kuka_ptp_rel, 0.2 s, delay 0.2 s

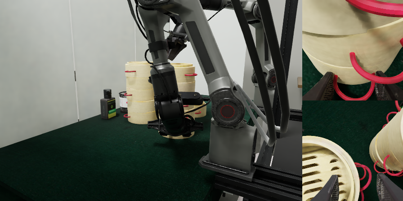R joints 52 103 -99 -1 63 0, 285 52 270, 30 38 -88, 79 -61 0, 41. L joints 9 118 -11 69 -61 13, 197 156 32, 33 -76 -56, -91 -41 1, 43. Camera -106 773 289, 53 -82 -22, -84 -54 0

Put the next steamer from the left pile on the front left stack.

R: PTP_REL {A1 -3.29, A2 -0.78, A3 2.21, A4 1.25, A5 -0.92, A6 -2.42}
R: GRIP(41.6)
L: GRIP(0.0)
